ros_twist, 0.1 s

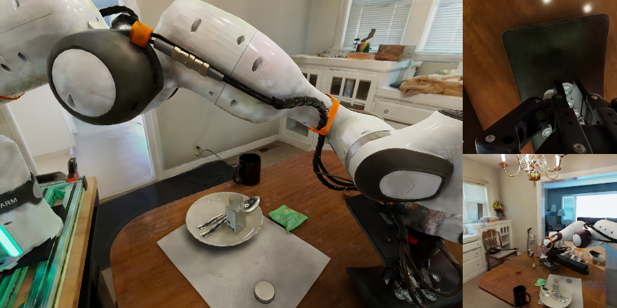R 689 -382 43, 1 1 -100, 40 91 2, 16. Camera 285 -527 485, 34 82 -46, 92 -39 -2

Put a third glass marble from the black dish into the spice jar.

twist: {linear: {x: -0.085, y: 0.112, z: 0.058}, angular: {x: 0.01, y: 0.01, z: 0.31}}
gripper: {position: 0.000}
